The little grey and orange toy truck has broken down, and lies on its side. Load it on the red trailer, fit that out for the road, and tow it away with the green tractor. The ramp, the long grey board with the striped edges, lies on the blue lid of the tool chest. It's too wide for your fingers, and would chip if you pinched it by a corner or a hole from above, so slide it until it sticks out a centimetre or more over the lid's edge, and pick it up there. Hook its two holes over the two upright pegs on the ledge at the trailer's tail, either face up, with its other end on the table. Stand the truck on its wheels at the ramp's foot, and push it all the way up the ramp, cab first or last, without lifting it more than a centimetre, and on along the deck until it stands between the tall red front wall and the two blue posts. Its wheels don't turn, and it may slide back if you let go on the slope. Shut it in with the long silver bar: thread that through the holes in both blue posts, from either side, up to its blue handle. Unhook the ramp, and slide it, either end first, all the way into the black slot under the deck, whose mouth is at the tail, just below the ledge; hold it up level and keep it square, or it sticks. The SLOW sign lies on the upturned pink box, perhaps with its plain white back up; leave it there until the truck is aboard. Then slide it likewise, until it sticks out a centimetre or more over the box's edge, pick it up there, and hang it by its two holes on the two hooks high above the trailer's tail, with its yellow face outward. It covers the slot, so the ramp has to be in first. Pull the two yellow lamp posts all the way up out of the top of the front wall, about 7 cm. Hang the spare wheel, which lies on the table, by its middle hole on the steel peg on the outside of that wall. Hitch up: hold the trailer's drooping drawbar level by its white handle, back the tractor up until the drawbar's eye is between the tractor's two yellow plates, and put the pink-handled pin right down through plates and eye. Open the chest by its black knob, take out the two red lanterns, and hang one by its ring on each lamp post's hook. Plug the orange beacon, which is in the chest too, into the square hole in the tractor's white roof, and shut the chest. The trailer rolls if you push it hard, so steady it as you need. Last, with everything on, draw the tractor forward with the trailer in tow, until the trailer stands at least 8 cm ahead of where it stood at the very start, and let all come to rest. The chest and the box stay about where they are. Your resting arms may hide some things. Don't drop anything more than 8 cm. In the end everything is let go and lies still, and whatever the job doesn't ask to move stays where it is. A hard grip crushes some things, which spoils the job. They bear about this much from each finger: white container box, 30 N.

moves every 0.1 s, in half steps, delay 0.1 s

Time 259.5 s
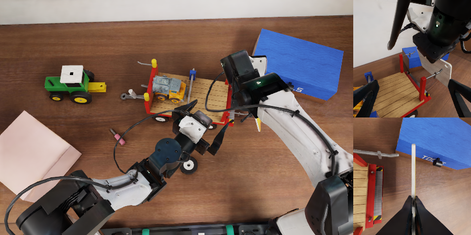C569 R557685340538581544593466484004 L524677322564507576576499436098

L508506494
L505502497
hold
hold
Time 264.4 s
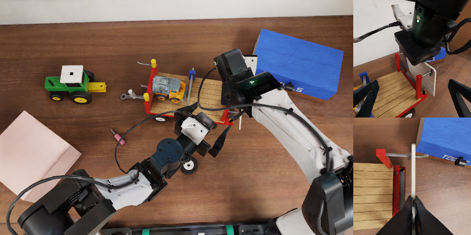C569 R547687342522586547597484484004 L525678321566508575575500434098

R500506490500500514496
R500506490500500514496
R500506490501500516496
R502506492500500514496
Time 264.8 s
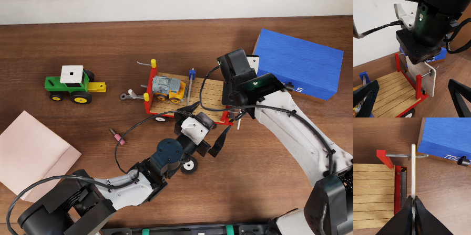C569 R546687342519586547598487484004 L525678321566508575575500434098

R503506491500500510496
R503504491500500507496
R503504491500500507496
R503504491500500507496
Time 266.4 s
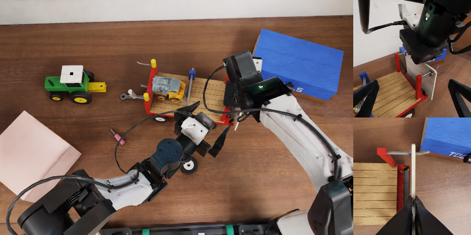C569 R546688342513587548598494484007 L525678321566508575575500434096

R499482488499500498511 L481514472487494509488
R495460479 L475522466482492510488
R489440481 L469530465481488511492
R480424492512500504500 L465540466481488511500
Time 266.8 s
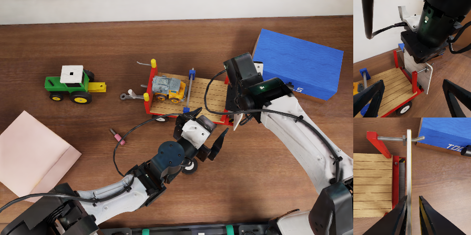C569 R548687336515590541598490484017 L524677316565516574575500434081

R460424513519492506500 L463544467480486514500
R451434524521488505500 L463544467480486514500
R434446535521480505518 L464540469481486511500
R418450544522472507518 L465540473482486510500
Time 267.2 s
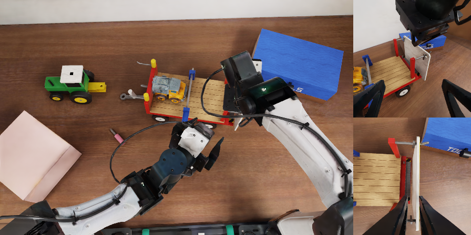C569 R542680336511587547599494488027 L521679310561527575578499437081

R426458544519472506509 L468540478485488510500
R420468542515470504500 L470544477485488510500
R414474544514466503500 L469548475485488510500
R408474546515464504500 L469548475485490510500
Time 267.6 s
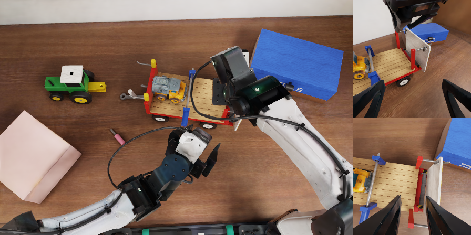C569 R533675341501583555600498500035 L519681307558533575580498440081

R405478545515464504500 L466552475485488513500
R402482545518462505500 L466556472483488514500
R404488541515464504500 L466556472482488512500
R405496538514462503500 L463564467480486514500
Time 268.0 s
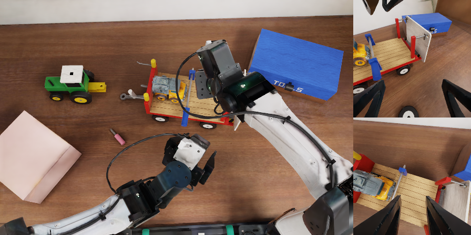C569 R520674347489579561599501517035 L516685303554541574581498442081

R402502540515462504500 L460574462479484515500
R411504536514466503500 L460572467481486515500
R410508535514464503500 L457576466481484515500
R405508538515464504500 L455578463480482516500
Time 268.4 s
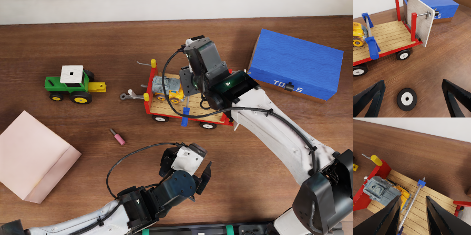C569 R508676353475573563594502534035 L513692296547553571584497445081

R406506535515464504500 L454578461480484516500
R404512534515464504500 L452580462480482516500
R407512534515466504500 L454580464480482516500
R415512531512470504500 L456576467480482516500
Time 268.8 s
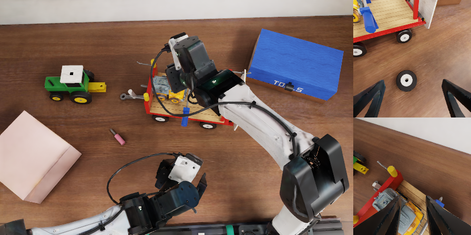C569 R497679359465569564589502546035 L510700290542562567586497449081

R428514530508476502500 L462562480487486513500
R440512529508482502500 L469546490492488510500
R449508528508488502500 L471536496497492509500
R459504521506490501500 L472536498498494511500
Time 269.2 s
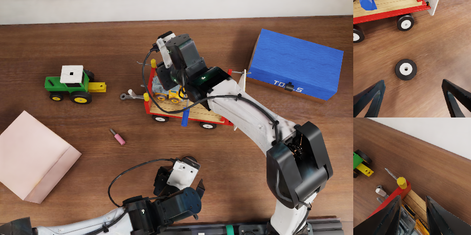C569 R490683363459567562584501554035 L508704287538566564588495453081

R462502519506492501500 L472536498499494513500
R463500520507494503500 L472536498499494513500
R463504520505494504500 L477528499500496510500
R465506519504496502500 L487514499500498507500
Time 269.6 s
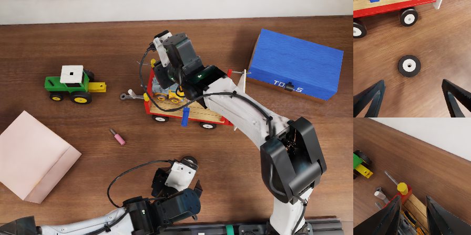C569 R488684365458566562583501556035 L505707287534569564589499455081

R465506519504496502500 L494506499
R466504521506496501500
R467502520506496501500
R472500516506496501500
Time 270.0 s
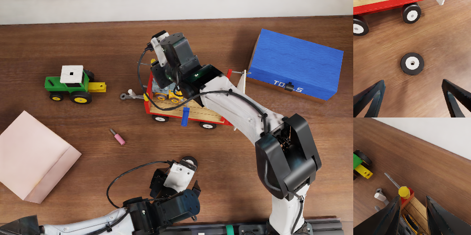C569 R486686366457566561582502557035 L504708287533569565589500455081

R476496514506496501500
R476494514506496501500
R477494513506498501500
R477494513
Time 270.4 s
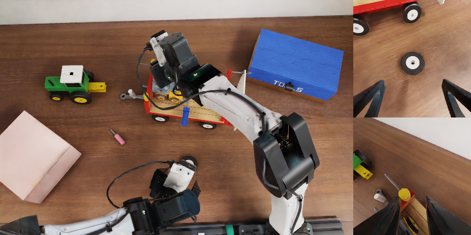C569 R485686367456566561582502557035 L504708287532569565589500455081

R483500507
R488500503
R495498503
R498496504501500502494
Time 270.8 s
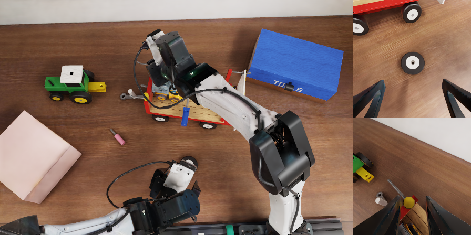C569 R483686368455565561581501558035 L504708287532569565589500455081

R499498503501500502494
R500500500500500500488
R502502499499500498488
R502504499499500498488
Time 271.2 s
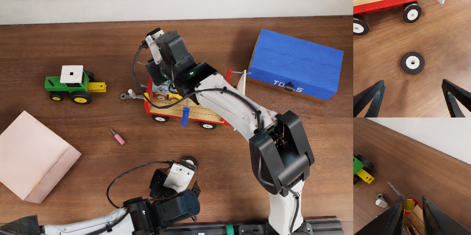C569 R483685368455564562581501558020 L504708287532569565589500455081

R503502501500500500489
R507504503499502498491
R509504503499502498493
R508504504499502498495
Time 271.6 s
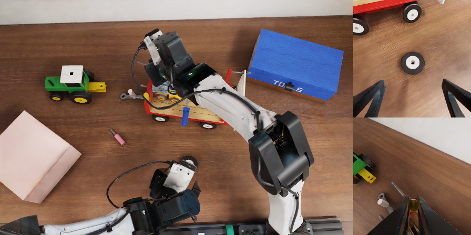C569 R482685367454564561581501559013 L504708287532569565589500455081

R507502503500502500495
R504502502500502500504
R503502501
hold
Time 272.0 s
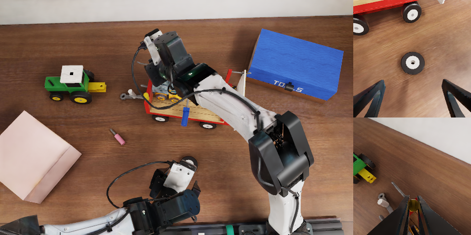C569 R482685367454564561581501559013 L504708287532569565589500455081

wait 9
R502504499
hold
R503504501
R503504501
hold
hold
R502482499
R503462498
R502442499
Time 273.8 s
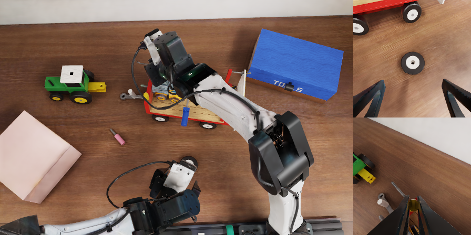C569 R482685367455565561581500558013 L504708287532569565589500455081

R500422500
R494402502503498505500
R491388504507498507500
R491386504508498509500
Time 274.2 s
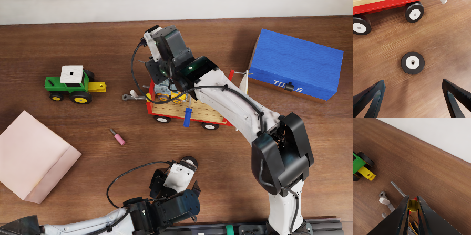C569 R483680367458569559582500558013 L504708287532569565589500455081

R492386506510498510500
R493404507510498510500
R492422506510498510500
R492436506510498510500
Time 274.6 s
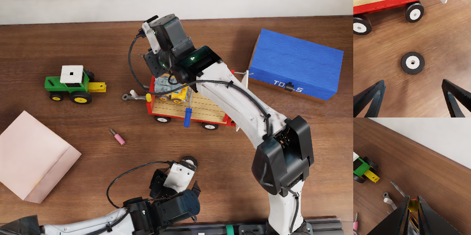C569 R484674367458569559582500558013 L504708287532569565589500455081

R491438504510498510500
R491438504510498510500
R491438504510498510500
R492442506510498510500
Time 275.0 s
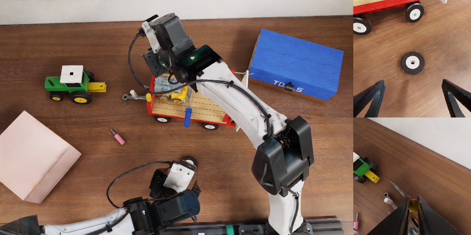C569 R484673367458569559582500558013 L504708287532569565589500455081

R492448506510498510500
R491454504508498509500
R489460502508498509500
R494466502507498507500
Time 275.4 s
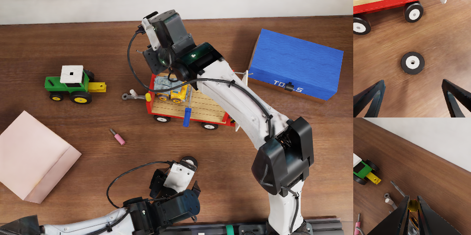C569 R483670367458568560582500558013 L504708287532569565589500455081

R496476501506498505500
R497478499505498504500
R499480498
R501482497
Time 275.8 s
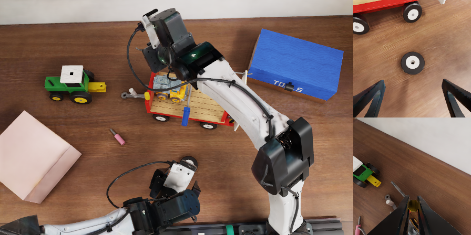C569 R483669368457567561582500557013 L504708287532569565589500455081

R499484496
R498486497
R499490496
R501496497
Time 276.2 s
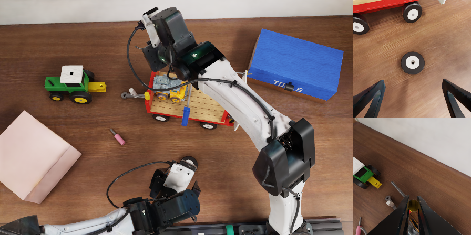C569 R483667368456565562582501557013 L504708287532569565589500455081

R499498498
R498498497
R498500497500498500523
R499500498500498500523
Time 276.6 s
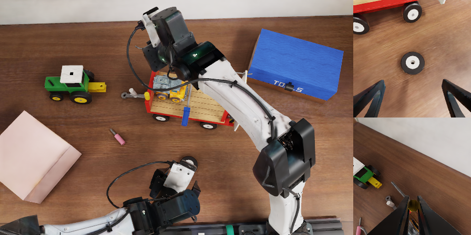C569 R482666368455564562582501558017 L504708287532569565589500455081

R505514494495500496514
R507560495488502489500
R504590499483502485500
R504588502483504485500
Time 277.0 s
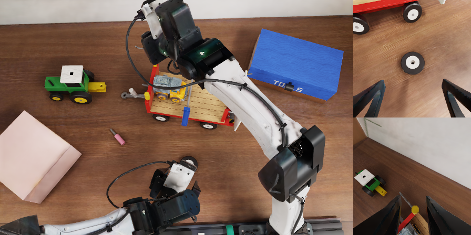C569 R482655368451557566581502559035 L504708287532569565589500455081

R515568487484502487500
R529536471488502489500
R538488452493494493500
R543446439498486494500
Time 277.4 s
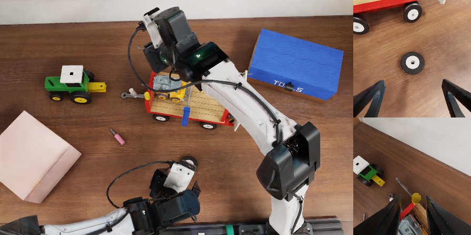C569 R485668363456569558581501559035 L504708287532569565589500455081

R537420451506486501500
R532418444507478503500
R533442431501470497500
R528462438498472497500
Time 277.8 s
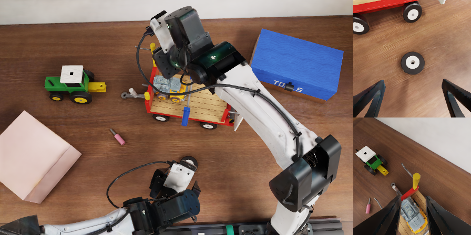C569 R491659354454572552575500566035 L504708287532569565589500455081

R507488442501470497500
R491518441499470498500
R488526447498474497500
R478532457499478498500
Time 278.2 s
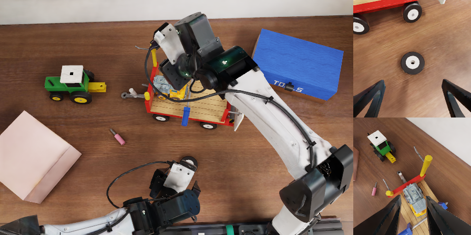C569 R493664347450576543566500575035 L504708287532569565589500455081

R466532458503478501500
R459542451500476500500
R456546453500478500500
R457542462500480500500
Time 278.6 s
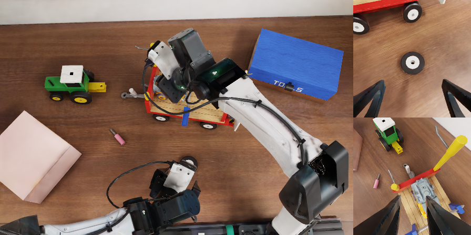C569 R488673343448577537558500581035 L504708287532569565589500455081

R461538468498484501500
R465538480497488499500
R468542488497490499500
R470544491496492498500
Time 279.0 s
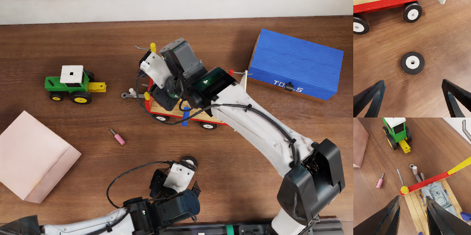C569 R484677341446576535554499584035 L504708287532569565589500455081

R478534489496494498500
R479526490
R479522495
R479524495
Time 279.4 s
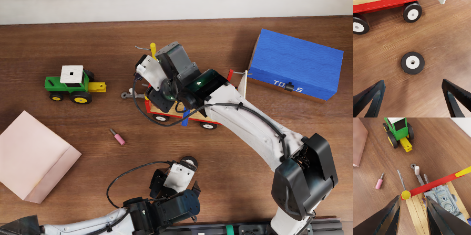C569 R482681341446577534553500585035 L504708287532569565589500455081

R479526495
R478522496
R479522497
R482516495
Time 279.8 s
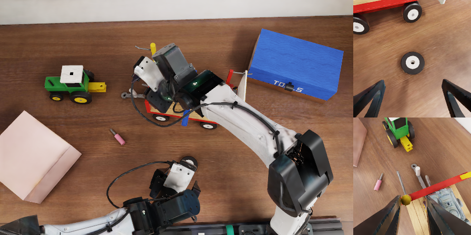C569 R480684341446577533552500585035 L504708287532569565589500455081

R485510496
R487504495
R487504495
R487504495
R487504495
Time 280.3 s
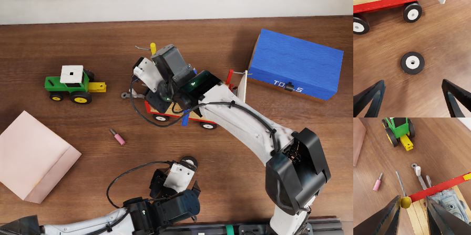C569 R479685342446577533552500585035 L504708287532569565589500455081

R489504495
R493500497
hold
R498498501499500503494
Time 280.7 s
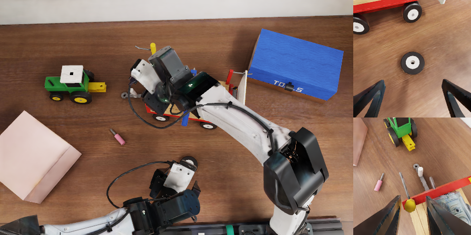C569 R478686341446577532551500586035 L504708287532569565589500455081

R498498501499500503494
R500498500498500501488
R501500497498500501488
R502500499500500500488
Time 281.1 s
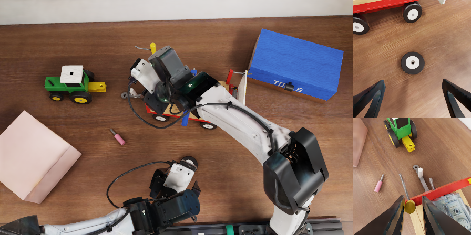C569 R478686341445577533551500586023 L504708287532569565589500455081

R502500499500500500489
R504500502500502500491
R505500504502502499492
R505500504502502499495
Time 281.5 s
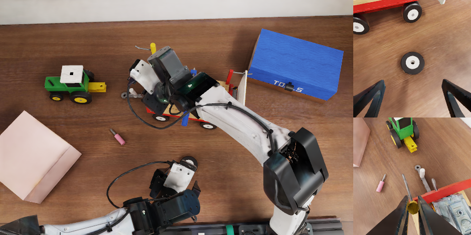C569 R477685340444577532551501586014 L504708287532569565589500455081

R505500504502502499495
R505500504502502499504
R504500502
R504500502
R504500502
hold
R503480501
R503460501
R503438501
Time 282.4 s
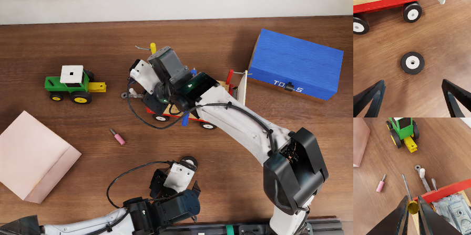C569 R477685340445577531550501586014 L504708287532569565589500455081

R499416503
R493402507505502507500
R491394508506502508500
R491394508505502511500
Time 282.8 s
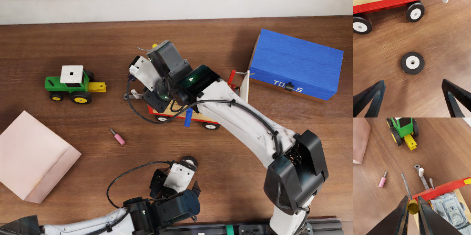C569 R479678339448580530550501586014 L504708287532569565589500455081

R490398510505502511500
R490420510505502511500
R490440510507502510500
R490454510507502510500
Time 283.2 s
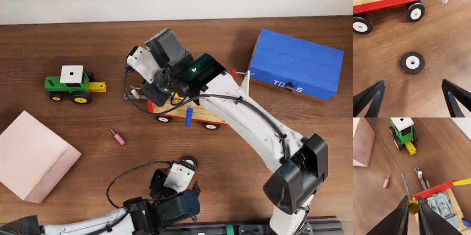C569 R479671339448580530550501586014 L504708287532569565589500455081

R490456510507502510500
R490456510507502510500
R490456510505502511500
R490456510507502510500
R490464507506500508500
R492474503505498507500
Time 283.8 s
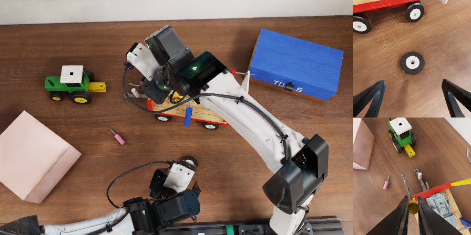C569 R479668341447579532553500585014 L504708287532569565589500455081

R493482500503498505500
R493488497
R494490499
R494490499
R496490498
R496490498
R496492498
R496492498
R496492498
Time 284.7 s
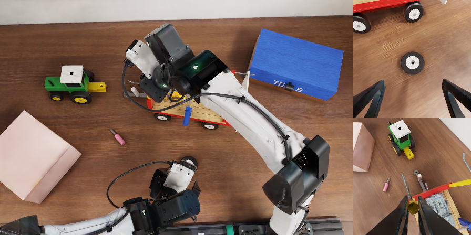C569 R478667341447578533553500585014 L504708287532569565589500455081

R498492497
R498494497
R498494497501496502522 L504508509
R498494497499498503522 L507518517500502500500
R526488482497500495513 L509526523500504500500
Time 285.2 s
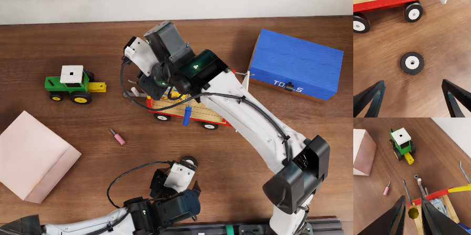C569 R476661342441573535551500586034 L506709287534568565589499454081

R554498476491502487500 L504532527499506503500
R554498480494504487500 L496532519499506506500
R536504492496504491500 L494540519498508508500
R526518502496504491500 L496546522498508508500
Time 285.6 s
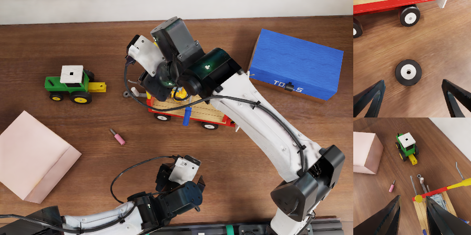C569 R480655337440573533549501587035 L509711292537567565588497453081

R519536504492506488500 L489542515497506509500
R519544504491506487500 L486542512497506509500
R519542504491506487500 L492534513499504506500
R519542504491506487500 L490540514498504508500
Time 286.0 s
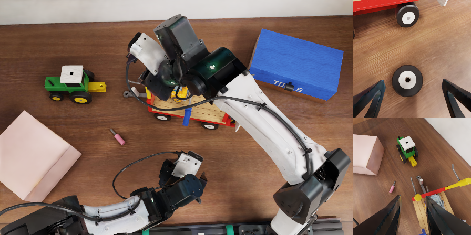C569 R480655337440573533549501587035 L511715295538567564587498451081

R515538507495506489500 L487536509498502508500
R512534507496504491500 L488528511499502506500
R508534504496504491500 L491522511
R507532503494502492500 L491524511
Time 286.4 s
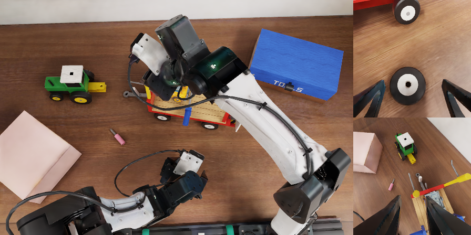C569 R482656338442575533550500586035 L511719297537568563587499450081

R503526501495502493500 L493522512
R499522503 L495520513
R498518501 L493512512
R497510499 L494506509
